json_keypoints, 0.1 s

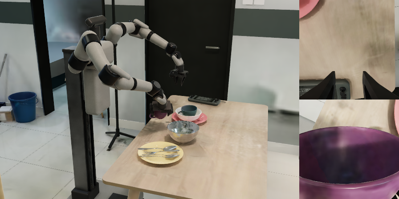R 357 66 88, -22 47 -86, 90 44 0, 83. L 369 412 172, -1 0 -100, -98 18 1, 31. Camera 921 -1650 840, -32 88 -34, 94 35 0
{"right": {"points": [383.6, 10.0, 190.4, 310.5, 43.5, 87.5, 403.0, 88.3, 87.8]}, "left": {"points": [369.4, 412.4, 292.1, 343.4, 416.7, 172.3, 393.8, 407.6, 171.9]}}

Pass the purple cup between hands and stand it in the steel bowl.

{"right": {"points": [385.1, 6.7, 191.3, 330.3, 51.6, 89.6, 386.0, 77.9, 89.9]}, "left": {"points": [369.5, 412.3, 292.0, 342.9, 416.7, 172.2, 394.5, 407.3, 171.9]}}
